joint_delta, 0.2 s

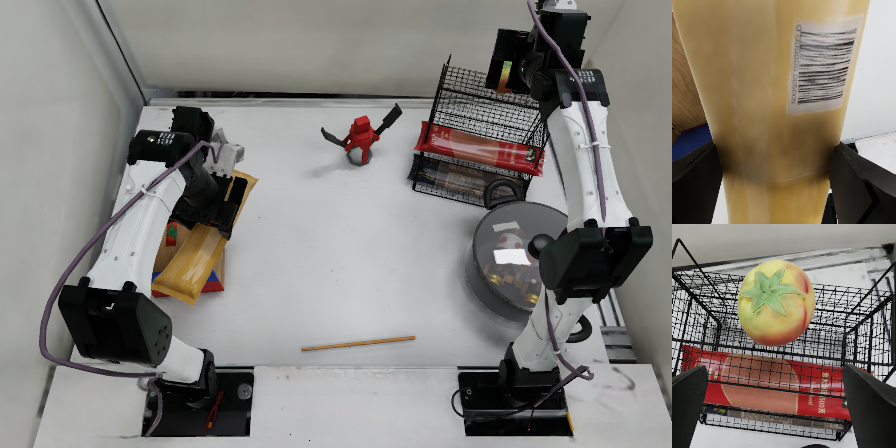R joints 2 108 121 -42 9 6, 525 -310 326, 86 -14 -49, -16 -99 0, 87. L joints -7 86 88 -80 2 10, 263 275 197, 20 -6 -98, -28 -96 0, 65. Camera -155 46 951, 49 -1 -87, 0 -100 1

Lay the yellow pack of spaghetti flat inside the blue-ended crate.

R500500500500500500501 L558525545509503497459
